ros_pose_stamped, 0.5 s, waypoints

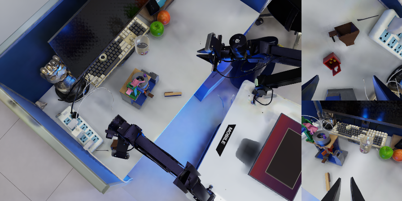R 340 -204 285, 84 26 -47, 29 -96 -2, 14. L 474 254 117, 30 6 -95, 90 32 31, 81. Camera 269 337 1332, 14 -23 -96, -86 -50 0
right_pose: {position: {x: 0.3397, y: -0.2037, z: 0.2849}, orientation: {x: -0.848, y: -0.121, z: -0.510, w: 0.082}}
right_gripper: {position: 0.0143}
left_pose: {position: {x: 0.4741, y: 0.2536, z: 0.1165}, orientation: {x: 0.573, y: 0.805, z: 0.114, w: 0.107}}
left_gripper: {position: 0.0810}

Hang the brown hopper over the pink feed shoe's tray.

right_pose: {position: {x: 0.3398, y: -0.2039, z: 0.2849}, orientation: {x: -0.848, y: -0.121, z: -0.509, w: 0.082}}
right_gripper: {position: 0.0139}
left_pose: {position: {x: 0.4747, y: 0.3105, z: 0.0614}, orientation: {x: 0.463, y: 0.886, z: 0.006, w: -0.013}}
left_gripper: {position: 0.0819}
